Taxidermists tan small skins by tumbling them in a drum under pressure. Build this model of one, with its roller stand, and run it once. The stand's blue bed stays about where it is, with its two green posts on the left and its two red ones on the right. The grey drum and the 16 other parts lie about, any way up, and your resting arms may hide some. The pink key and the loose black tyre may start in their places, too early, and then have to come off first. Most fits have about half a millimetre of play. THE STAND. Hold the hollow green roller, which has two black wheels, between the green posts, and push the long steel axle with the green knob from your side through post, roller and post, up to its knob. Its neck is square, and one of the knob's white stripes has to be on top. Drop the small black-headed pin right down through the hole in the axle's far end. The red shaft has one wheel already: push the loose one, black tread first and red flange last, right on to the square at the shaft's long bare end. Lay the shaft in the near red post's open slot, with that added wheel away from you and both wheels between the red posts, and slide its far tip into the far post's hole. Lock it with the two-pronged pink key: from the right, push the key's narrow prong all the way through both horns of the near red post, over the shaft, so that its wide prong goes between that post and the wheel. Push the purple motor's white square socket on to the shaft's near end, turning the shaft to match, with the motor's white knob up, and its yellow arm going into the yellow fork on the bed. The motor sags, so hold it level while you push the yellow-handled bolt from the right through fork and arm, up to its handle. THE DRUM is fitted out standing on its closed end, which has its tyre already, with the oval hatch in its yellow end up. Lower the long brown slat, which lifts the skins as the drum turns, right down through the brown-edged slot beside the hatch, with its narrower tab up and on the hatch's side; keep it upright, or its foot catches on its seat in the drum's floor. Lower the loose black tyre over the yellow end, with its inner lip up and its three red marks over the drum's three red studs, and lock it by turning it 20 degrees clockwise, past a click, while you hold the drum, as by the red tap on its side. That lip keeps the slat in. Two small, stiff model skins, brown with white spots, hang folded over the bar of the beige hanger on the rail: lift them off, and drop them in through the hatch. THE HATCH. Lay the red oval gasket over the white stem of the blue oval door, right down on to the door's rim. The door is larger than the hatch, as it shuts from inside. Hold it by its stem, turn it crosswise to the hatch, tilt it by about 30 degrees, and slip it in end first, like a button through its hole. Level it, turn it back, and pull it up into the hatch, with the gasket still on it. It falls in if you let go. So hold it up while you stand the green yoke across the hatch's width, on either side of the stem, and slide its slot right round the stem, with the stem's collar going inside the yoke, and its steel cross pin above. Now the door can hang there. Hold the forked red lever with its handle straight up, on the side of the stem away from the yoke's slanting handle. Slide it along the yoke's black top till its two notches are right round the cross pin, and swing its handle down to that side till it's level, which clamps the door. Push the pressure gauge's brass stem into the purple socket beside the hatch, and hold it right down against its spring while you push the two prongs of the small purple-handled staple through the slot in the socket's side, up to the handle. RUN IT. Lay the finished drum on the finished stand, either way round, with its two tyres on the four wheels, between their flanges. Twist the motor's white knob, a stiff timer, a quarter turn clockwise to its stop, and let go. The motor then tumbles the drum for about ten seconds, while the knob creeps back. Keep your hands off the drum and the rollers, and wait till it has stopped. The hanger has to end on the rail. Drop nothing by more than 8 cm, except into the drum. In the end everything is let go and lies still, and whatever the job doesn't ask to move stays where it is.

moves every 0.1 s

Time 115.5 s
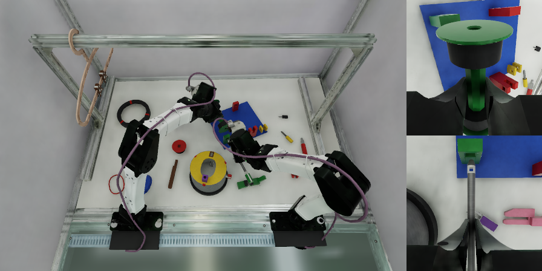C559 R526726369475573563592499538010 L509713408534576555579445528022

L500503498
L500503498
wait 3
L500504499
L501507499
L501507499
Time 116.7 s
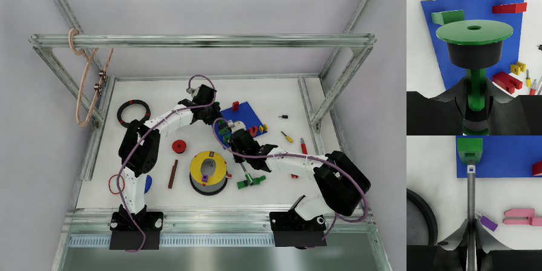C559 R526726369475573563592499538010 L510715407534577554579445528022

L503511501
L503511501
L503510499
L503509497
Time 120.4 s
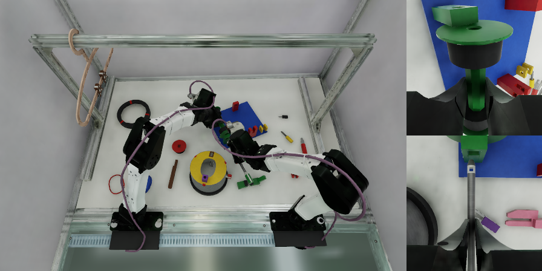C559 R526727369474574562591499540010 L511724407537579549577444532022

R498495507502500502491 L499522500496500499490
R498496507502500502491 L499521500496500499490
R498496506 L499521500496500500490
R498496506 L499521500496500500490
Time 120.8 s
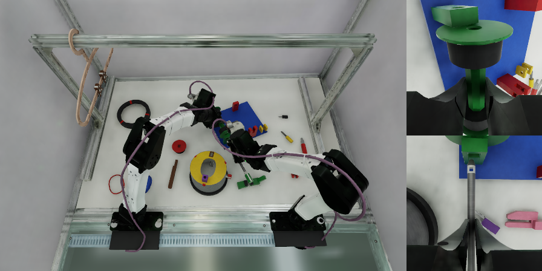C559 R525727370473574562591499541010 L511724407538579549576443532022

R498496505 L498520500496500500490
R499497503 L498520500496500500490
R499498502 L498520500496500500490
R499499501 L498519499496500501490
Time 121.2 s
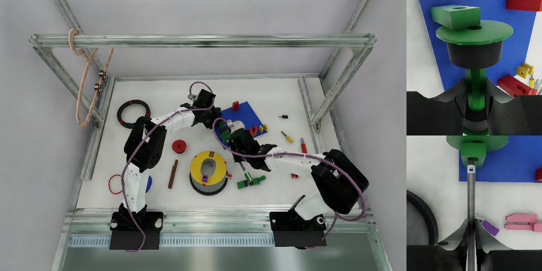C559 R525726370473573563591499540010 L511725408539579548576443532022

R499499501 L497514498496500501490
L497506498
L499495499
L500492500
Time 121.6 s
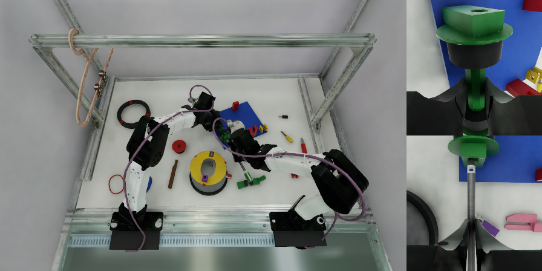C559 R525726370473573563591499541010 L510731407538581545577445534022

L500492500
L500492500
L501492500
L501491501
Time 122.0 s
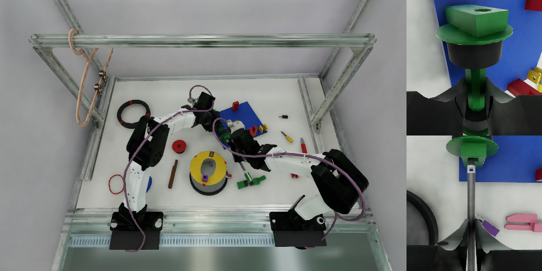C559 R525726370473573563591499541010 L510732407537581545577446534022

L502491501
L502491501
L503491501
L503491501
L503491501
L503492501
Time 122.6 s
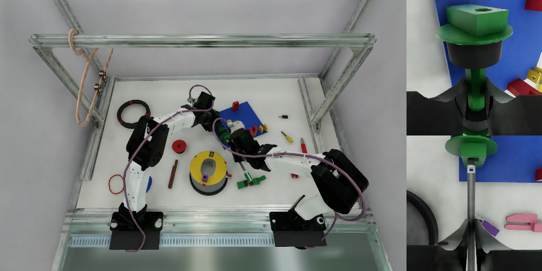C559 R525726370473573563591499541010 L510731407537582544577446535022

L503493501
L502496501
L502499501
hold
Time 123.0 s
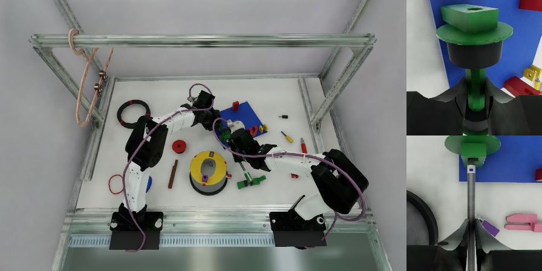C559 R525726370473573563591499541010 L510729407538581545576445534022

hold
R501500498
R502500496 L500501502
R503501495 L500501502
R503499495499501499491
R503498495498502499491
R504498496498503499491 L500502500
R504498496498503499491 L500502501
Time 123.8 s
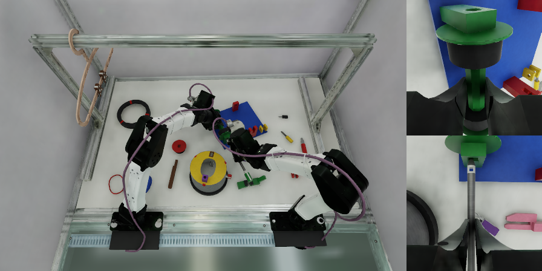C559 R525726370473573563591499540010 L510729407538581545576445534022

R504498496 L500502501
R504500496 L499502501
R504500496 L500502500
R504499497 L500502500
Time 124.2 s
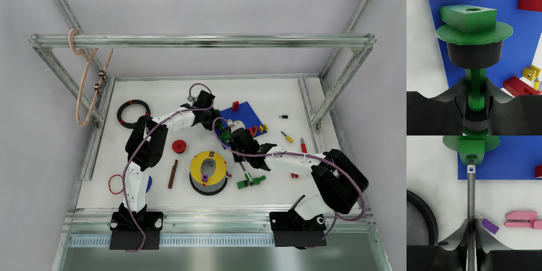C559 R526727370474574562592499539010 L510729407538581545576445534022

R503498499 L500502500
R502497500 L499502501
R500496500 L500502500
R499496501 L500502500
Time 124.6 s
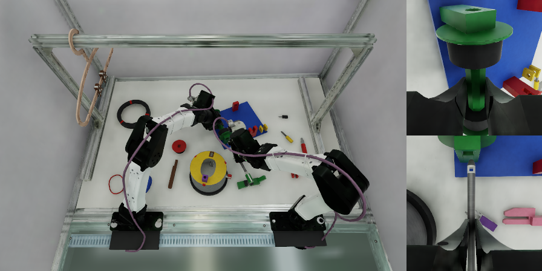C559 R527726369476575562593499538010 L510729407538581545576445534022

R499497501 L500502500
L500502500
L500502500
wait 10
L499502500
L499502500
R498500499500499500491 L499502499
R497500499 L500502499
R497500499 L500502499
R497500499 L499502499
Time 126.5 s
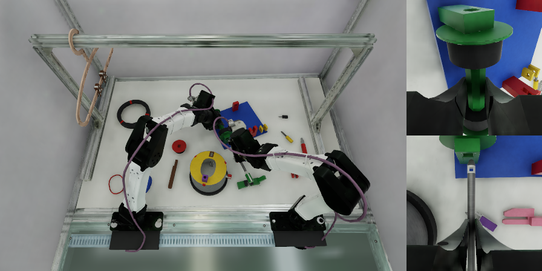C559 R527726370475574562593499538010 L511729408539580545576444534022

R497500499 L499502499
R497500499 L499502499
R497500499 L500502499
R498501499 L499502499
L499502499
L499502499
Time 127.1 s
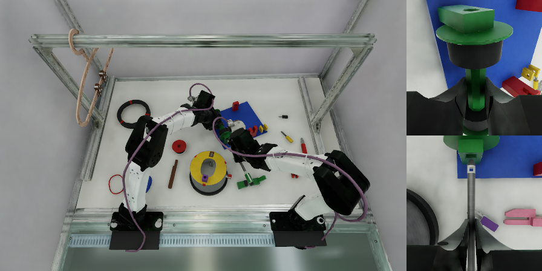C559 R526726369475574562592499538010 L511729408539580545576444533022

L499502499
L499502499
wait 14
R500501501500499500491 L498500500
R499501503 L497500500500499500490
R499501505501498501491 L497500500
R499501506 L498500500
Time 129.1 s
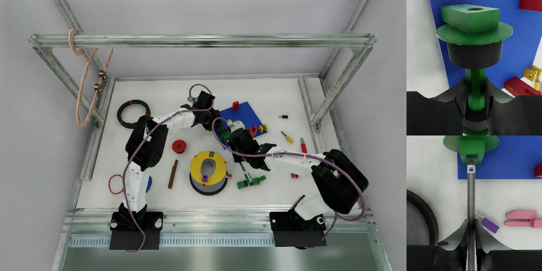C559 R525726370474574562592499539010 L510730407538581545576445534022

R499500505 L499498501
R500500504 L499497501
R501500502 L499497501
R501500502 L499497501
R501500502 L499497501
R501500502 L500497501
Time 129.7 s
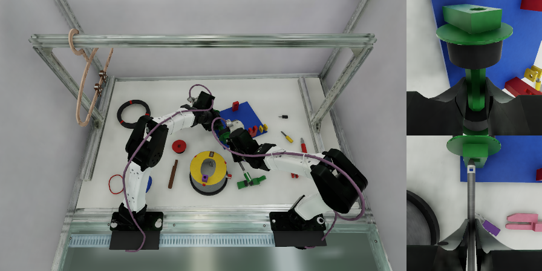C559 R525726370473573562592499540010 L510730407538581545576445534022

R501500502 L500497501
R501500502 L500497501
L500497501
L500497501
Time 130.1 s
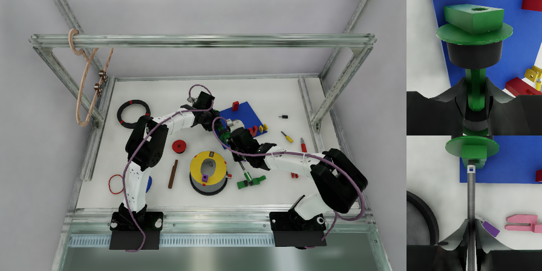C559 R525726371473573562591500540010 L510730407538581545576445534022

L500496501
L501496501
L501496501
L501496501
L501496501
L500496501
L500496501
L500496501
L500497501
L500497501
L500497501
L500497501
L500497501
L500498501
hold
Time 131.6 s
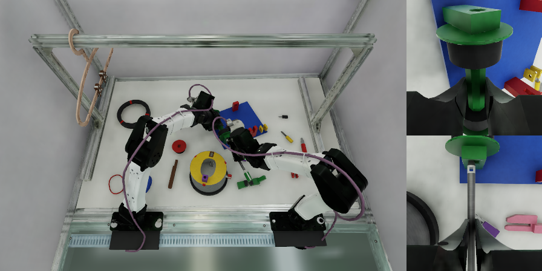C559 R525726371472573562591500540010 L510730407538581545576445534022

hold
hold
hold
L500499501
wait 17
L501499501
L502498501502499500490
L502498501
L501498501
L501499501
L501498501
L501499501
L501499501
L501499501
hold
hold
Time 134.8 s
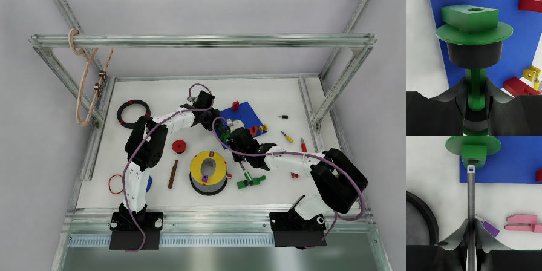C559 R525726371472573562591500540010 L510729407538580546576445534022

hold
hold
L499502500
L499502500
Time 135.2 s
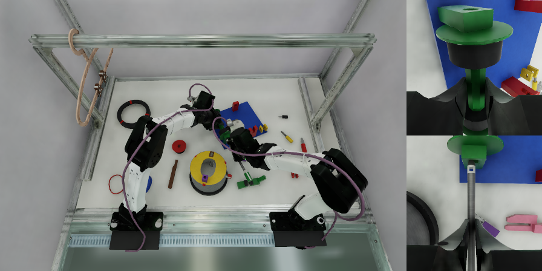C559 R525726371472573562591500540010 L511728408538580547576444534022

L499502500
L499502500
L499502500
L499502500
L499502500
L499502500
L499502500
L499502500
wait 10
L499502500
L499503499499500501490
L499502499
L499502499
L499502499
L499502499
L499502500
L499502499
L499502499
L499502499
L499502499
L499502500
L499502500
hold
hold
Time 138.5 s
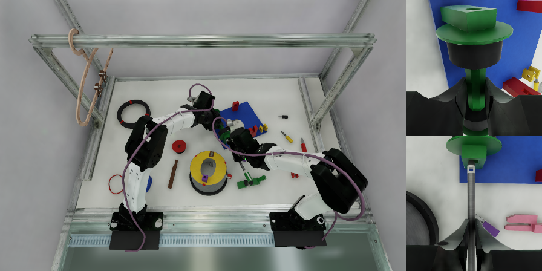C559 R525726371473573562591500540010 L510729407537580547576445534022

hold
hold
hold
R500500503
R500501505
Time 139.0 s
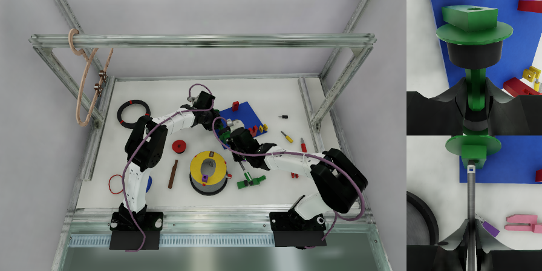C559 R525726371473573562591500540010 L510729407537580546576445534022

R499501506499500499491
R498500508
R496498509
R495497512
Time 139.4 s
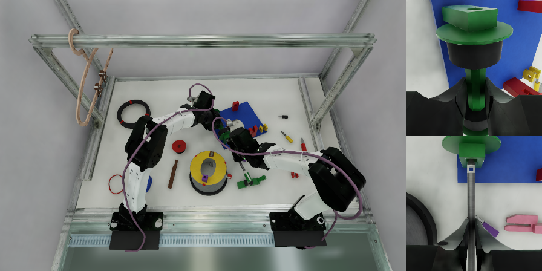C559 R525728371474574562592499540010 L510729407537581546576445534022

R494495514
R493494514
R500500500500500500491
R500500500
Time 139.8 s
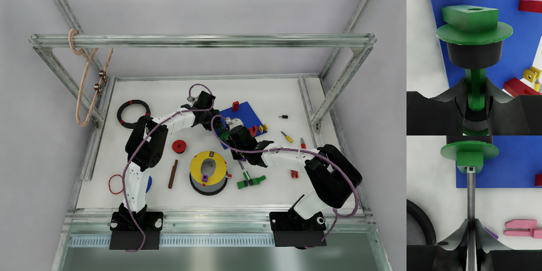C559 R525728373474574562592499539010 L510729407537581546576445535022

hold
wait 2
R501500499497500499491
R500501500494499497491
R500500500492499497491
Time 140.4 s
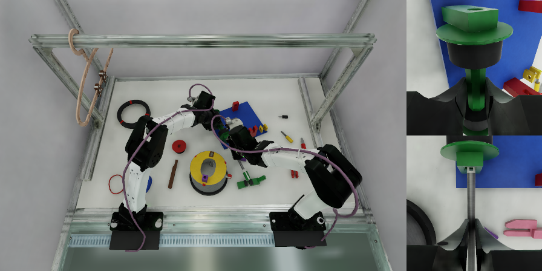C559 R525728373475575561592499539010 L510729407537581546576445535022

R499499500490499496491
R500499499490499496491
R500498498490499496491
R499499500492499497491
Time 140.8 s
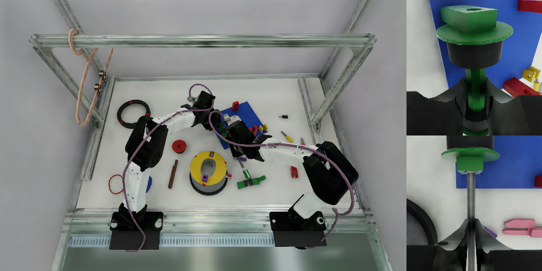C559 R524727374477579556592499539010 L510729407537580546576445534022

R498499502494499498491
R497500505496499499491
R497500505
R495499507
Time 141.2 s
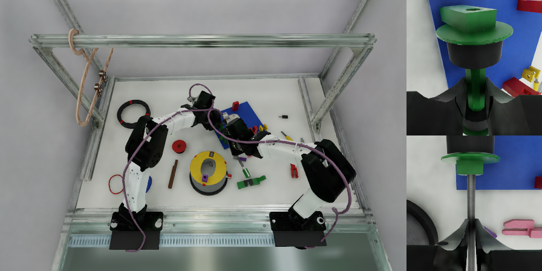C559 R524727375477581554592499539010 L510729407538580546576445534022

R495498508499499500491
R494498509
R495497510
R494496512
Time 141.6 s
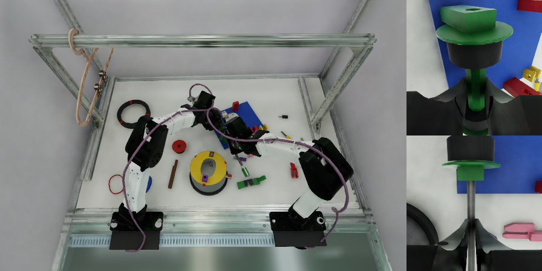C559 R523727377477581554592500539010 L510729407538580546576445534022

R494496512500499501491
R494495512
R494495511
R493494512501499501491
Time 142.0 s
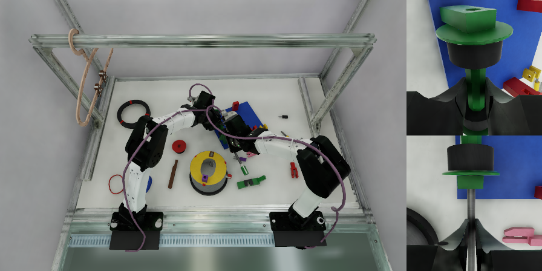C559 R522727379477581554592500539010 L510729407538580546576445534022

R493494513
R492493514502499501491
R492493514
R492493514
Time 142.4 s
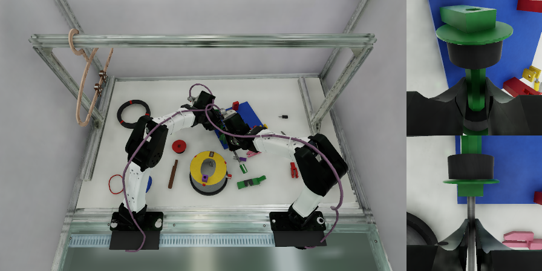C559 R521727381477581554592500539010 L510729407538580546576445534022

R492493515
R492493515
R493492513
R493491510
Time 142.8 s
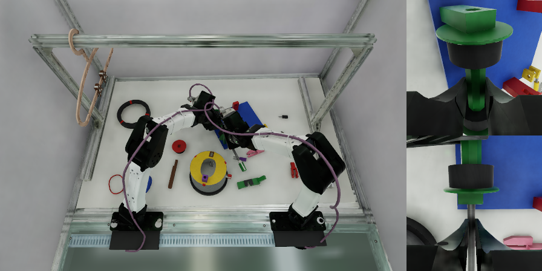C559 R521727382477581555592500539010 L510729407538580546576445534022

R495493506
R496495504500499500491
R497497502
R497496503
R497495504
R497496504
R497495504
R498497501499499500491
R499499499498499499491
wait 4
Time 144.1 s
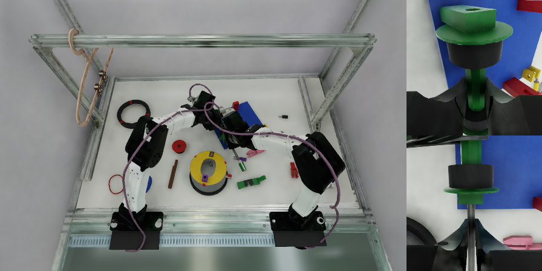C559 R521727382477581554592499539010 L510729407538580546576445534022

hold
hold
hold
hold
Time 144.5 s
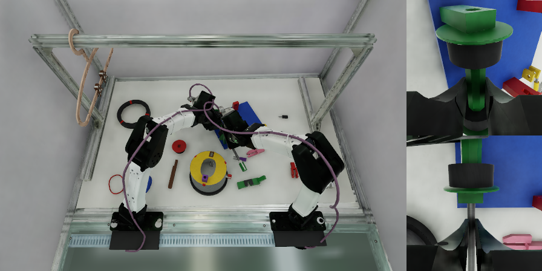C559 R521727382478582553592499539010 L511729407538580546576445534022

hold
hold
R499500501500499501527
R499500501500500501527
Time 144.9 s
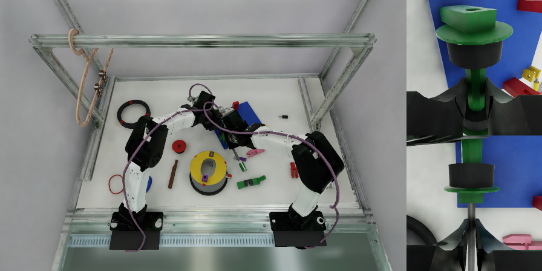C559 R521727382478582553592499540022 L511729407538580546576445534022

R499500501500500501525
hold
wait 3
R505502491502501500500
R509504481504502501500
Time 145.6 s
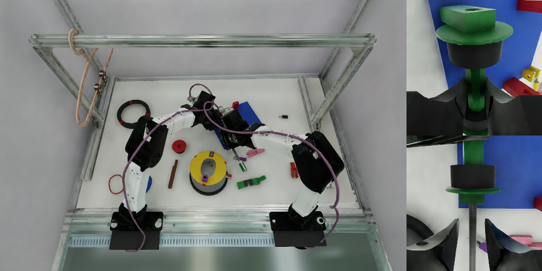C559 R521727382477582552592500540036 L511729407538580546576445534022

R515507469504502501500
R519505462505502501500
R515499463506502502500
R512497464507502503500
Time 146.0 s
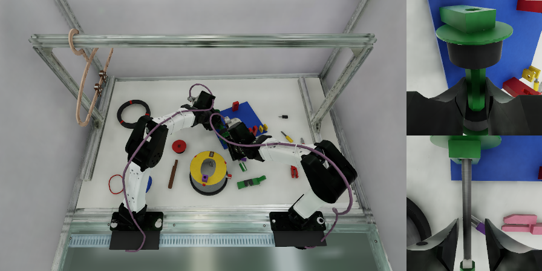C559 R527730371478582553592499540036 L511729407538580546576445534022

R514500464506503502500
R516504462505503501500
R515504462504502501500
R514504462504501502500
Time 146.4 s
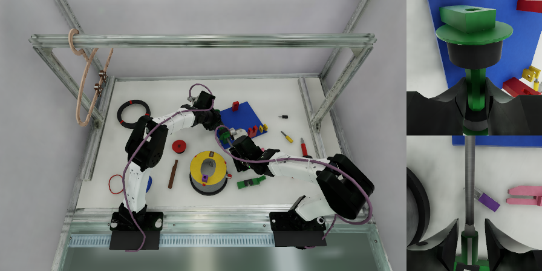C559 R531731360477580555591498541036 L511729407538580546576445534022

R510502474504501502500
R507502485503502501500
R504502495502503500500
R504503497
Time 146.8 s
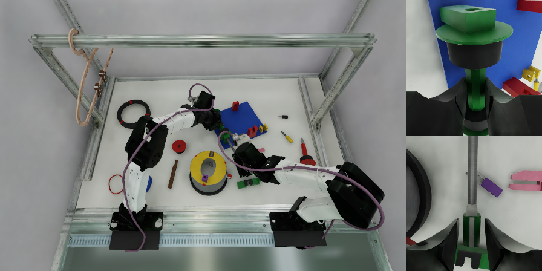C559 R532731355475578557591499541036 L511729407538580546576445534022

R503503496
R503503496
R503503496
R503502497
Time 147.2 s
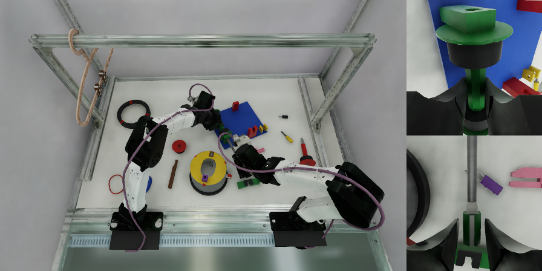C559 R533732355477578557592498540036 L511729407538580546576445534022

R502500499
hold
R500498500
hold
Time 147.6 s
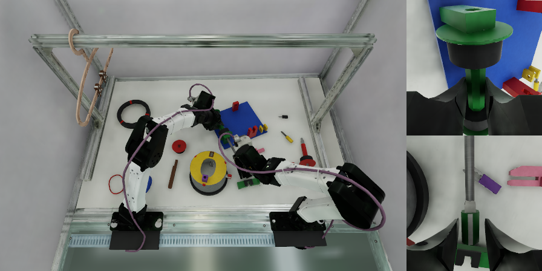C559 R533732355477578558592498539036 L511729407538580546576445534022

hold
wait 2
R499498499498499500500
R499495499495498501500
R499494498495498501500
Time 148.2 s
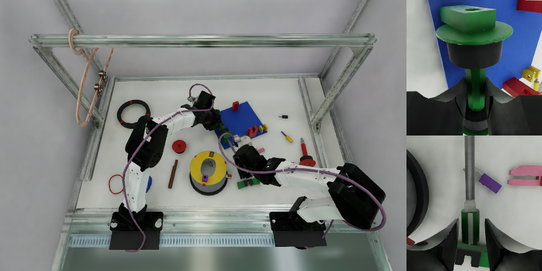C559 R533732354477578557592498540036 L511729407538580546576445534022

R499492498496498501500
R498491500497499501500
R497491502
R497492503
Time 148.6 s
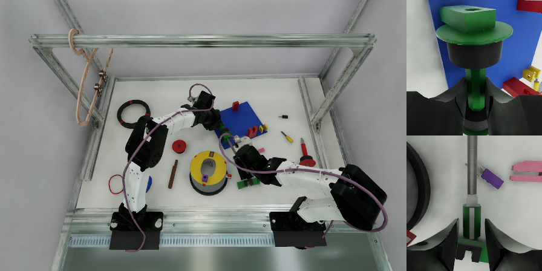C559 R533732353476580556591499540036 L511729407538580546576445534022

R497493503
R497493503
R497493503
R497494503
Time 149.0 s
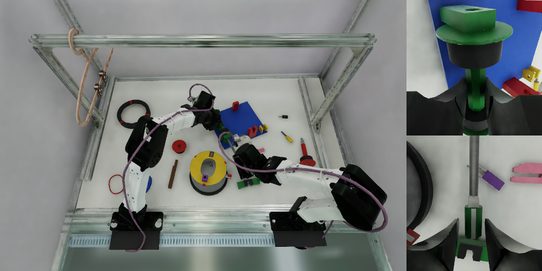C559 R533730353475580555591500541036 L511729407538580546576445534022

R500497502
hold
R501501499
hold
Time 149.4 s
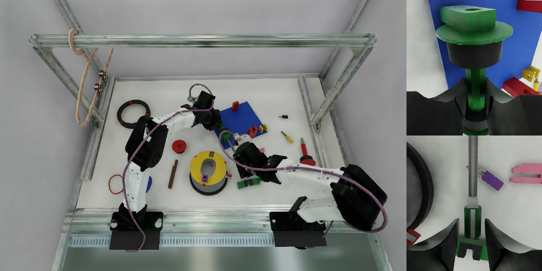C559 R533730353475580554592501540036 L511729407538580546576445534022

hold
hold
R499500501501499500472
R499500501501499500472
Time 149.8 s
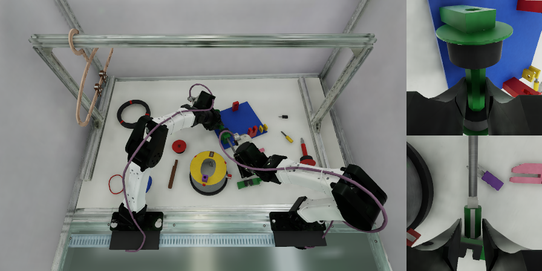C559 R533730353475580554591501540024 L511729407538580546576445534022

R500500501501500500480
R499500501501500500489
R499500501501500500489
R500500501501500500489
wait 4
R501500500498500498490
R502500499495499496490
R500497502495499496490
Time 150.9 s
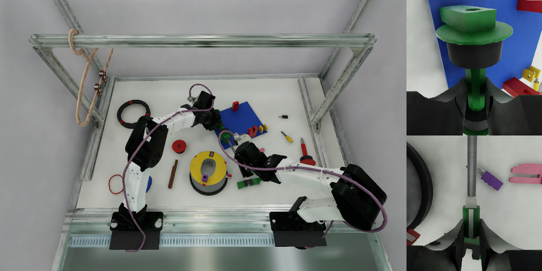C559 R533730354476581554591500541020 L510729407538580546576445534022

R497495504494499497490
R493496509496499499490
R490496514
R489498517
